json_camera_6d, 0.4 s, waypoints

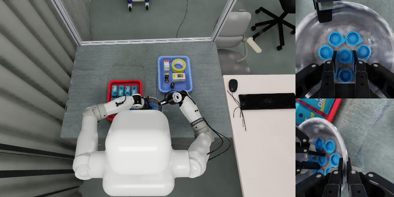R 87 34 1230, -57 24 79, 74 -27 61, 8. L 17 77 1233, 43 29 86, 9 93 -36, 30. Camera 1252, -1 -36 -93
{"right": {"position": [0.087, 0.034, 1.230], "rotation": [-0.363, -0.932, 0.020, 0.740, -0.274, 0.614], "gripper": 0.008}, "left": {"position": [0.017, 0.077, 1.233], "rotation": [0.899, -0.235, -0.370, 0.093, 0.927, -0.363], "gripper": 0.030}}

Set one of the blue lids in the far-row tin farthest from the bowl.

{"right": {"position": [0.087, 0.033, 1.230], "rotation": [-0.361, -0.932, 0.029, 0.737, -0.266, 0.621], "gripper": 0.000}, "left": {"position": [0.018, 0.073, 1.221], "rotation": [0.899, -0.239, -0.368, 0.097, 0.926, -0.364], "gripper": 0.023}}
